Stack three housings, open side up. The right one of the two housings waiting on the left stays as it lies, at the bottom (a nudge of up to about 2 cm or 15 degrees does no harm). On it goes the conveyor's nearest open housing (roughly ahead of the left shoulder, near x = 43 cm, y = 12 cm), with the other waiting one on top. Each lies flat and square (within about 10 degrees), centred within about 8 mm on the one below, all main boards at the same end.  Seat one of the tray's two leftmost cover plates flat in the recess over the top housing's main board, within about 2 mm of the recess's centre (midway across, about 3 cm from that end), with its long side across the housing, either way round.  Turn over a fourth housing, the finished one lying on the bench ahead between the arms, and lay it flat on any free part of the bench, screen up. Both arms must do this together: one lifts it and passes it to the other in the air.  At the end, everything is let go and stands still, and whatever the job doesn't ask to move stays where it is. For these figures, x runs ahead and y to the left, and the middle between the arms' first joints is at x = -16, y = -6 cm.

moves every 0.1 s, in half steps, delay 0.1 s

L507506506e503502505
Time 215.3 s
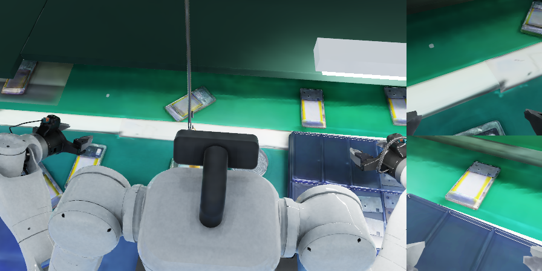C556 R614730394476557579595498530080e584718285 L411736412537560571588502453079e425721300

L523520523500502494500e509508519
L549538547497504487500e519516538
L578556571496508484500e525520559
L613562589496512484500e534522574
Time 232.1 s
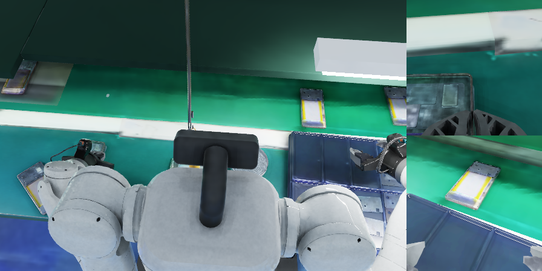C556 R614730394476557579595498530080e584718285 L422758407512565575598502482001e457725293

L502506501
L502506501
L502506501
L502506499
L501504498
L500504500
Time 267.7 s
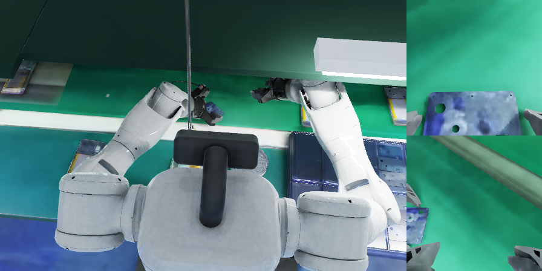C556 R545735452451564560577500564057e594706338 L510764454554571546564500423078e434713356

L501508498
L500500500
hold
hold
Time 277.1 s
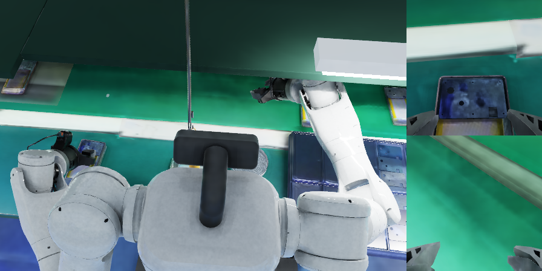C556 R545735452451564560577500564057e594706338 L412748404512570570598501482053e434720288

L595504549504530486500e488512536
L639508561505542483500e485516554
L674506562505552481500e482516566
L700502550506564479500e479512577
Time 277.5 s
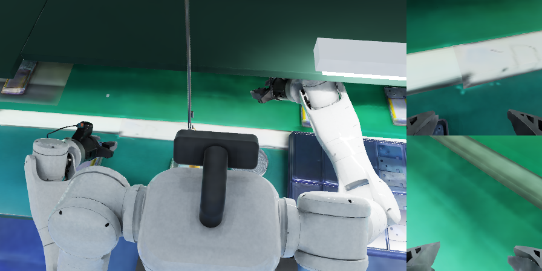C556 R545735452451564560577500564057e594706338 L434747413535566567591493459053e431722296

L705502531505570483500e476508587
L699506507501572488500e475502593
L684512480498572493500e475496593
L657522458494572498500e475490591
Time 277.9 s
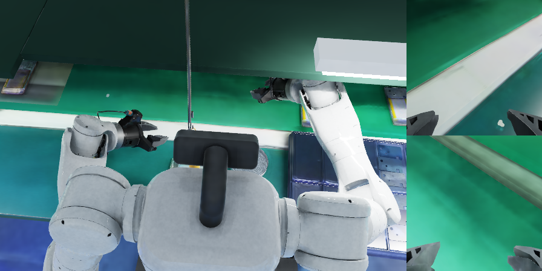C556 R545735452451564560577500564057e594706338 L474747417570558542559487420053e427723312

L624532443493566504500e477484585
L587538439492558508500e479480575
L556542441491550510500e482480566
L530540450491540512500e485480556
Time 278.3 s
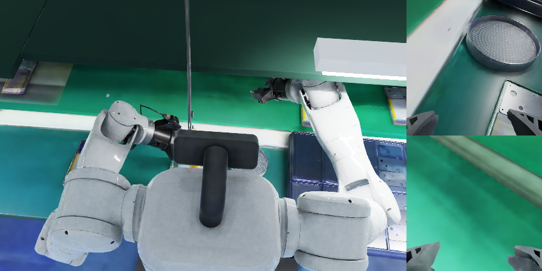C556 R545735452451564560577500564057e594706338 L498752405579561504518483403053e422720327

L512534462491530510500e489484541
L504522478494518507500e493488525
L500512494497506503500e497494510
L498506499
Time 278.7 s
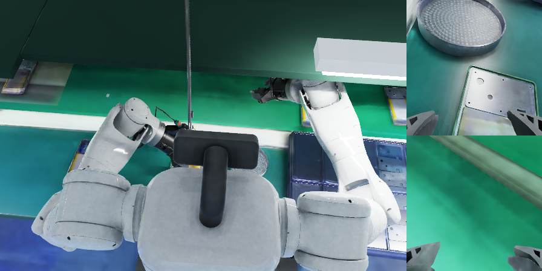C556 R545735452451564560577500564057e594706338 L501757398575565487501480402053e420717334

L498506501
L498506501
L498506501
hold
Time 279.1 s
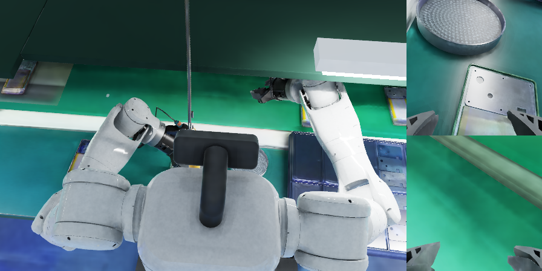C556 R545735452451564560577500564057e594706338 L501758398575565487501480402053e420717335

hold
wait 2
L499510496e500502494
L499526489e502504486
L497534487e500506484
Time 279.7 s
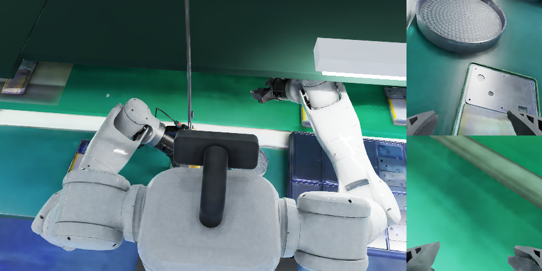C556 R545735452451564560577500564057e594706338 L500759398575565487500480402053e420717335

L498520491e501504490
L501506496
hold
hold
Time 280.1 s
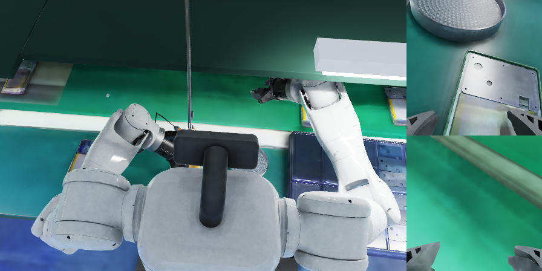C556 R545735452451564560577500564057e594706338 L500762397575565487501479402053e420718333

hold
L492502490
L485500479
L482498476
L482498474e457476484
L480498474e452470487
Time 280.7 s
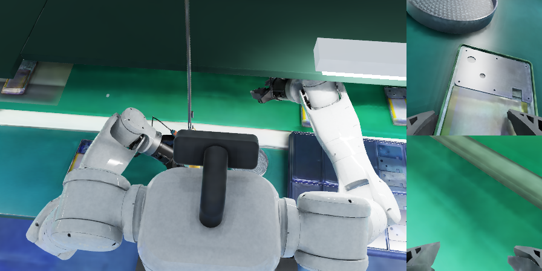C556 R545735452451564560577500564057e594706338 L498762393575565487501479402053e417717329

L477502469
L486500469
L488498476
L490498483e475482491
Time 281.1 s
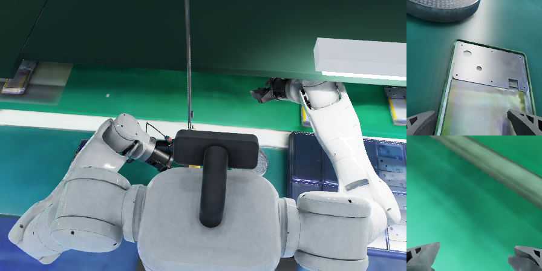C556 R545735452451564560577500564057e594706338 L494763388575565487501479402053e410713326

L494498490e478482498
L495500488
L497498487
L495498486
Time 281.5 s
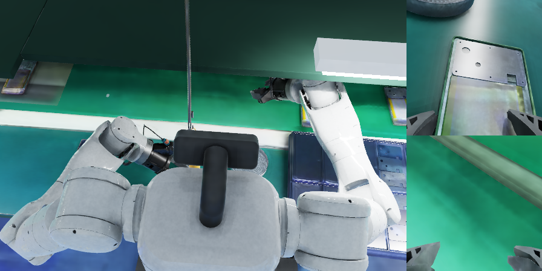C556 R545735452451564560577500564057e594706338 L492763387575565487501479402053e407711325

L495498488
L495498488
L497498489e484486498
L498498493e485486500
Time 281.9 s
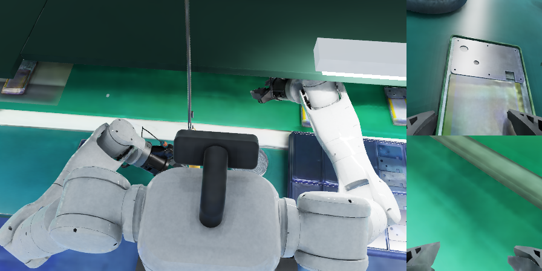C556 R545735452451564560577500564057e594706338 L491763385575565487501479402053e406710324

L500498494
L503498497
L503498497
L503498497
L503498497
hold
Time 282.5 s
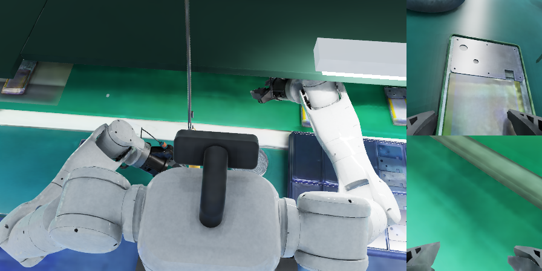C556 R545735452451564560577500564057e594706338 L491763384575565487501479402053e404708324

hold
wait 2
L494498490
L489500478
L489500472
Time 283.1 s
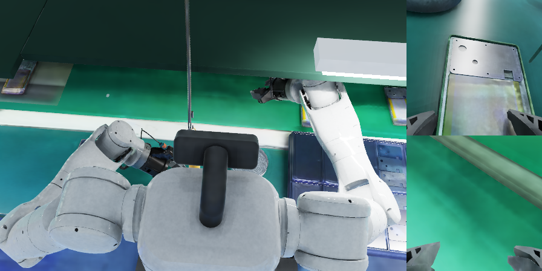C556 R545735452451564560577500564057e594706338 L490762382575565487501479402053e404708323

L489500470
L491500471
L491500471
L491500471
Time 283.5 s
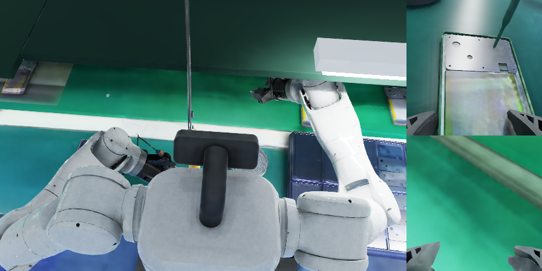C556 R545735452451564560577500564057e594706338 L489762377574565487501479402053e401705318

L492500475
L495500482
L495500486
L497500487
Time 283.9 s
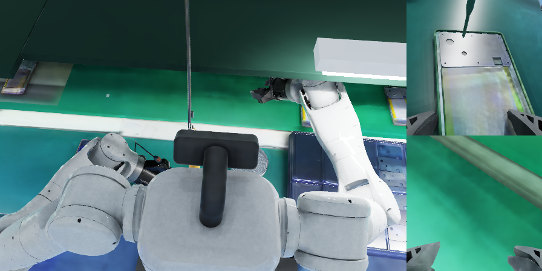C556 R545735452451564560577500564057e594706338 L487762372575565487501479402053e399703315

L497500487
L497500489
L496500491
L496500491
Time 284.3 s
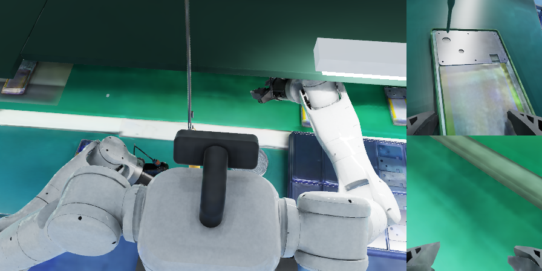C556 R545735452451564560577500564057e594706338 L487762370574565487501479402053e398702313

L498500491
L499500496
hold
hold
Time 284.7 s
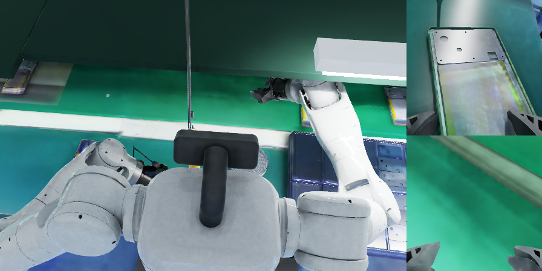C556 R545735452451564560577500564057e594706338 L487762369575565487501479402053e397701311

hold
L499500489500492500500
L498500477500484500500
L499500466500482500500
L499500465498482501500
L498500468498484501500
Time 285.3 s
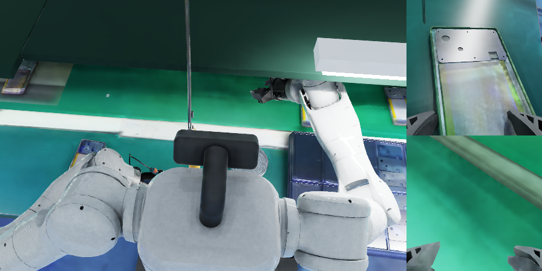C556 R545735452451564560577500564057e594706338 L486762365575566495511480403053e396698304

L501500473498486499500
L501500473498490499500
L501500475500494500500
L501500482500496500500
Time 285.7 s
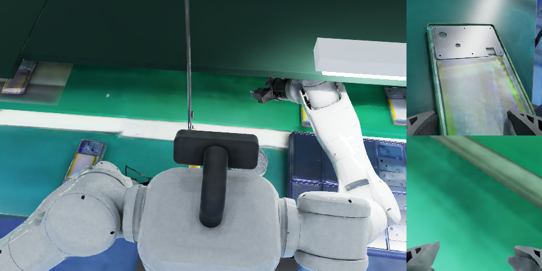C556 R545735452451564560577500564057e594706338 L486762360575566501520479404053e396694296

L501500488
L501500490
L501500490
L501500490
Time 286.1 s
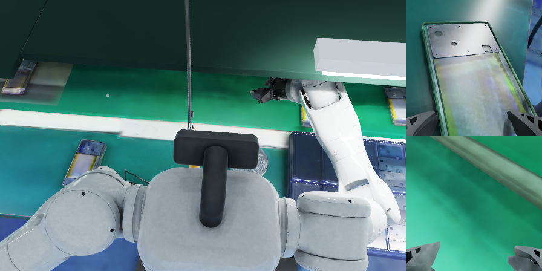C556 R545735452451564560577500564057e594706338 L486762357575566502521479404053e396693293

L501500490
L499500489
L500500492
hold
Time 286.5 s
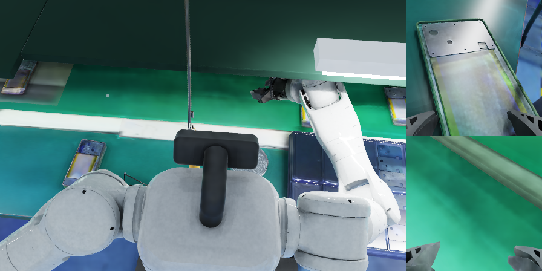C556 R545735452451564560577500564057e594706338 L486762355575566502521479404053e396691292

hold
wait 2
L500470500
L500440500
L500454500
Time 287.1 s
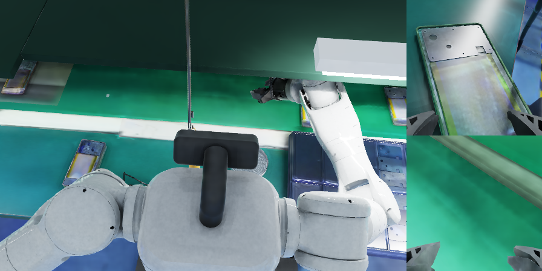C556 R545735452451564560577500564057e594706338 L486759355575566502521479405053e396690291

L498486499
hold
hold
hold
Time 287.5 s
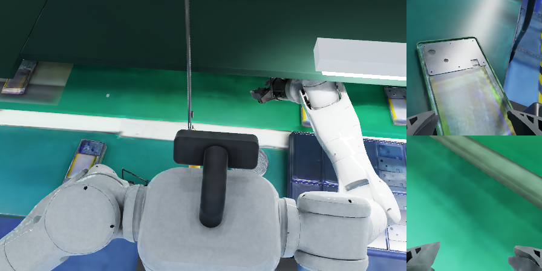C556 R545735452451564560577500564057e594706338 L487755355575566502521479405053e395689289

hold
L499500496495496496500e505502489
L502498478478484483500e520506464
L500492461459470468500e539506434
L492490454445458458500e557502412
L481480457441448451500e573492400
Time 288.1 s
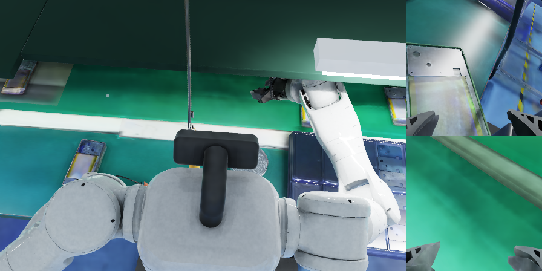C556 R545735452451564560577500564057e594706338 L488752349586552501528456414053e401689281

L466474466445442450500e579480399
L453474475454444456500e578470411
L449482482466452466500e566470433
L459492489481468480500e542478460
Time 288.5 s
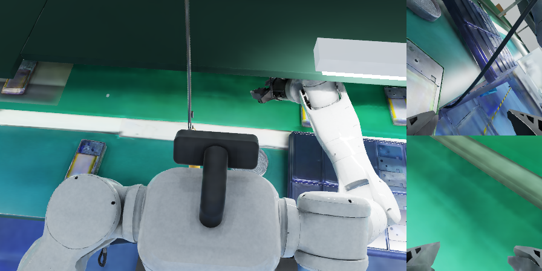C556 R545735452451564560577500564057e594706338 L482744343595522522531421447053e415686263

L479502494491486494500e517490484
L492504498
L496506499
L496506499
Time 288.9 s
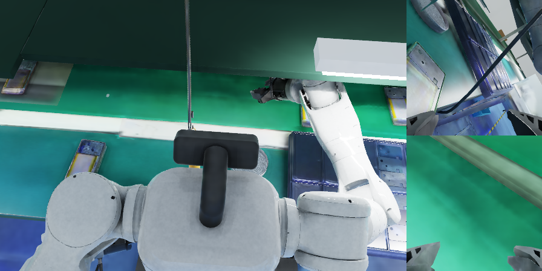C556 R545735452451564560577500564057e594706338 L479743342594518530531416455053e419683259

L496506499
L496506499
hold
hold
hold
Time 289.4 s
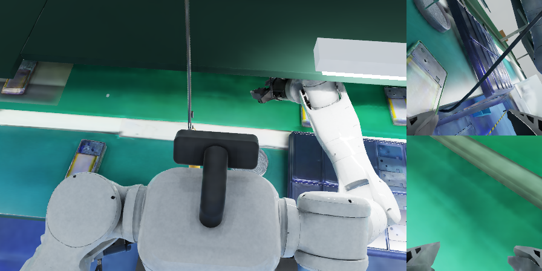C556 R545735452451564560577500564057e594706338 L479744342593518531531416456053e420684259

hold
L498506501497498497500e504504501
L494520500489488489500e513514499
L488538499477476479500e526524497
L487556494469470471500e538534496
L489566493464466463500e544540500
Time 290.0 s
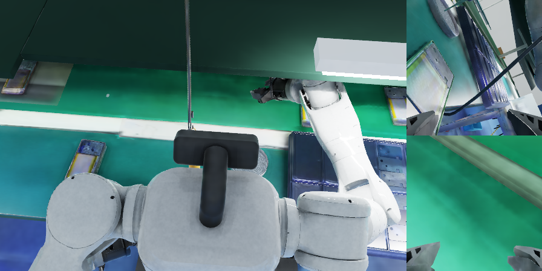C556 R545735452451564560577500564057e594706338 L476749342591512540526409469053e423687258

L496568491465464461500e545542502
L504564486468468466500e543536503
L508550488474476472500e536528504
L506532491484486481500e522520504
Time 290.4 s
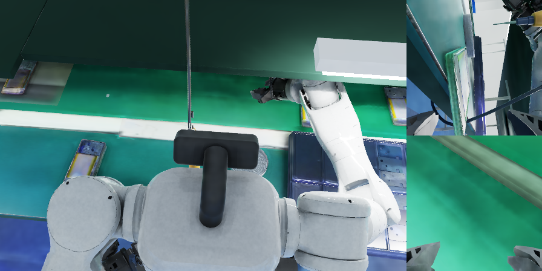C556 R545735452451564560577500564057e594706338 L475761340581502559506400495053e431694259

L503514497494494492500e508510502
hold
hold
hold
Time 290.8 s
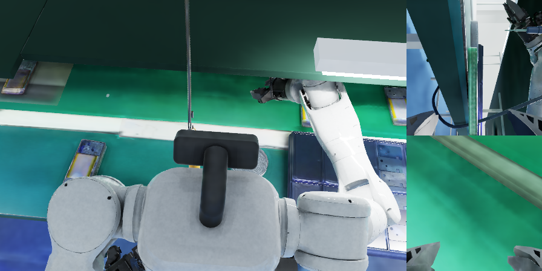C556 R545735452451564560577500564057e594706338 L476764339578500563500400500053e434696259

hold
L511500507500500500474
L517500513500500500474
L522496517500502500485
L521494520
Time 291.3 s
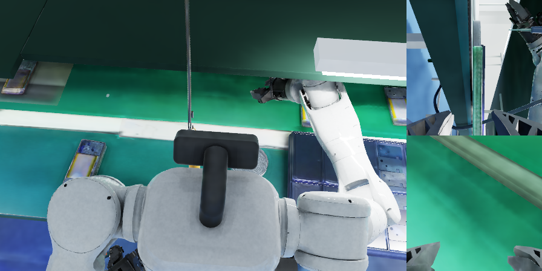C556 R545735452451564560577500564057e594706338 L478765340578501563500400501028e435696259

L521494520
L524494519
L524492519
L523492521
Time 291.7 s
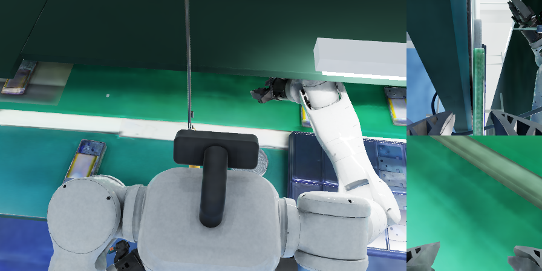C556 R545735452451564560577500564057e594706338 L482765343578501562501400501027e436698260

L515494514502500499473
L507494506502500499473
L501496502502500501486e491498502
L501500502501500502493
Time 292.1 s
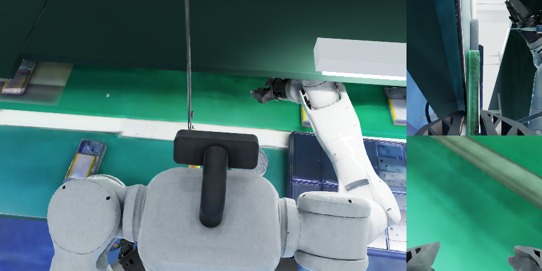C556 R545735452451564560577500564057e594706338 L484764345578500563499400500008e437699260

L502500501499502502493
L502500501499502502493
L485492496
L467484491
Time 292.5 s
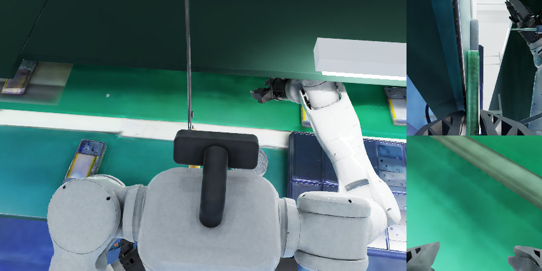C556 R545735452451564560577500564057e594706338 L484763345578500562500400500008e436698260

L457476492512506508493
L460472495523512515493
L461470500526512518493
L463468498526512518493
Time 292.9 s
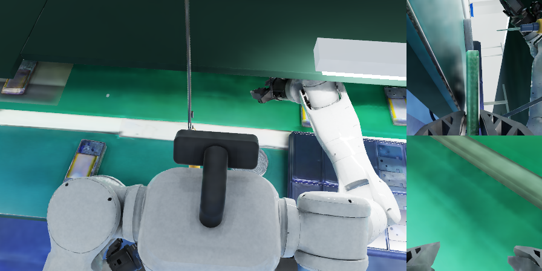C556 R545735452451564560577500564057e594706338 L476760344581501558507401491008e431696260

L465468501527510516493
L464468503529510516493
L468468504529508516493e456478511
L467466506527508516493e454474510
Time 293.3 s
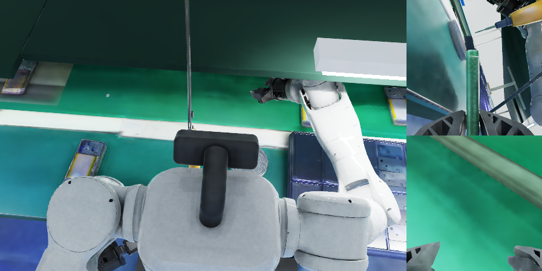C556 R545735452451564560577500564057e594706338 L468755343585501553518406472008e425693261

L472468503527508516493
L471466507529504514493
L473464509527502514493
L472464511527500514493e472472503
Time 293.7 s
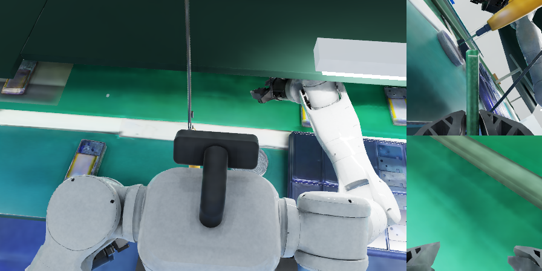C556 R545735452451564560577500564057e594706338 L462750344587501550527415454008e419689262

L474462513529498514493e470470502
L478464513527498516493
L479462515527494516493
L479462517529492516493
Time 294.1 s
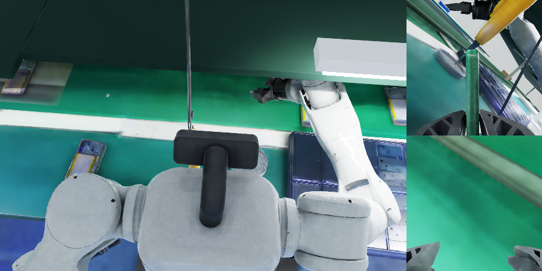C556 R545735452451564560577500564057e594706338 L457744347585501552537429440008e416685262

L478462519527488516493e504478486
L480460521527488516493e506476487
L482460520526488518493
L481458524526484519493
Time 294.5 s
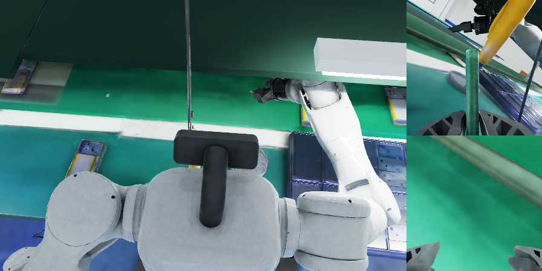C556 R545735452451564560577500564057e594706338 L452737350581501559550447432008e419681258

L482456526526482519493
L484456527526480519493
L486454529523478521493
L488454530523478521493
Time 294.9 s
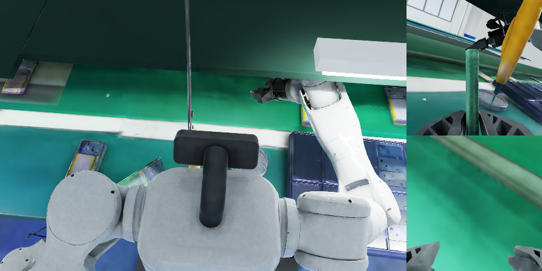C556 R545735452451564560577500564057e594706338 L447730355571501570567467433008e427679254

L489452532523478521493e570510480
L489452534521478522493e581518483
L487448540522474525493
L491446541522474525493
